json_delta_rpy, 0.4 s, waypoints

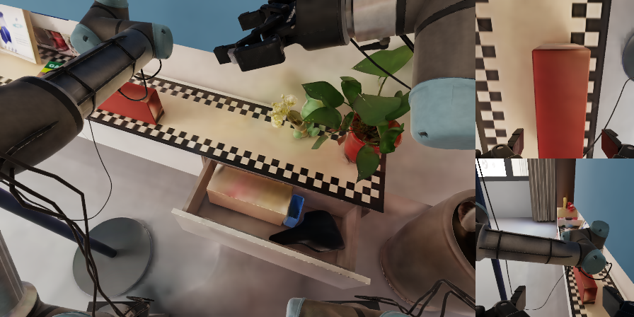R 414 6 795, 33 84 -44, 93 -37 -1, 87. L 750 388 421, 10 28 -95, -94 33 0, 87. Camera 66 -3 1018, 52 -1 -85, 0 -100 1

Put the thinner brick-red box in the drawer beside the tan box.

{"right": {"position": {"x": 0.1, "y": 0.0, "z": 0.2}, "rotation": {"roll": 0.1, "pitch": 0.0, "yaw": 0.0}, "grip": 1.00}, "left": {"position": {"x": 21.6, "y": 53.6, "z": 13.3}, "rotation": {"roll": 0.5, "pitch": -0.1, "yaw": 0.0}, "grip": 1.00}}
